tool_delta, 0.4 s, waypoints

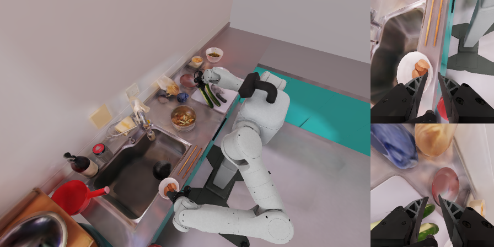R 86 905 1039, -38 78 50, -16 -58 80, 30. L -46 936 188, -18 86 47, 86 37 -35, 29. Camera 993, 0 82 58, 100 1 0

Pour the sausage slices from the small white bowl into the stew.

R500500500500500500501 L502498513500501500471
